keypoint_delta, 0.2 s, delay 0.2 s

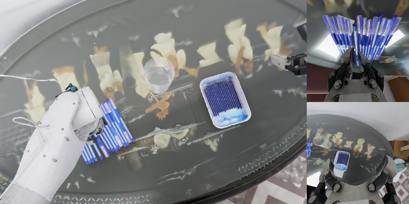R 328 757 366, -39 57 73, 88 -2 48, 126. L -170 996 202, 0 100 0, 87 0 50, 8. Camera 1029, 0 96 28, 100 0 0

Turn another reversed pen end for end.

L498495501495499483503499519
